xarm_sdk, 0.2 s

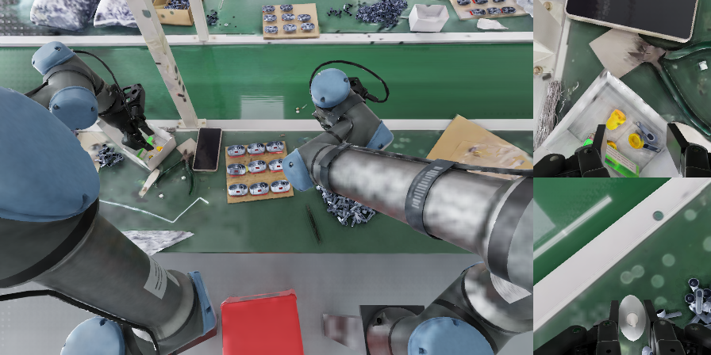R 563 -199 85, 32 -28 -91, -64 -76 0, 23. L 528 365 87, -1 -27 -96, -98 -19 6, 53. Camera 72 2 759, 44 1 -90, 0 -100 -1
right.set_servo_cartesian([562.7, -199.3, 84.9, 179.8, -25.1, -40.0])
right.set_gripper_position(223)
left.set_servo_cartesian([527.6, 365.2, 87.3, 176.5, -15.1, -78.3])
left.set_gripper_position(513)

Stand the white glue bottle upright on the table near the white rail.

right.set_servo_cartesian([578.2, -213.3, 61.9, 180.0, -25.1, -40.1])
right.set_gripper_position(4)
left.set_servo_cartesian([526.9, 330.9, 93.7, 178.9, -17.7, -61.4])
left.set_gripper_position(850)
